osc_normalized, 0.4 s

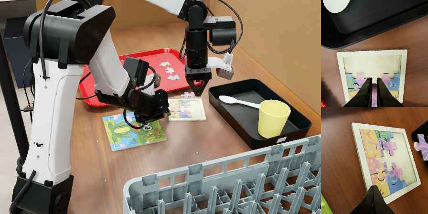R 334 85 18, 71 33 -63, 70 -45 56, 0. L 430 95 67, 9 -4 -100, -30 -95 1, 7. Camera 101 -631 570, 23 78 -58, 96 -28 0

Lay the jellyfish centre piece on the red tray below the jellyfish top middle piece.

[-0.003, 0.001, 0.000, 0.000, 0.000, 0.000, 1.00, -0.025, 0.153, 0.034, 0.019, 0.026, 0.055, 0.96]
